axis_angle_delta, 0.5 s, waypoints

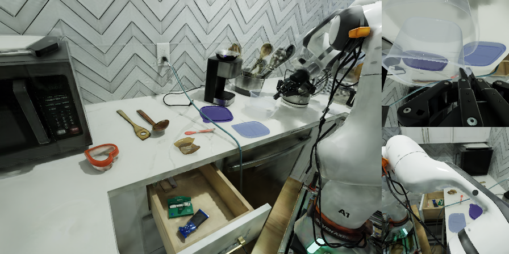R 342 -423 119, 41 63 -66, -88 48 -9, 5. Camera 137 527 468, 52 -67 -54, -77 -64 5

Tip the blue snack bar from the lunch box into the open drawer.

position: 0.4 0.0 -4.6; rotation: -0.94 -0.29 -0.16 1.2; gripper: 0.0
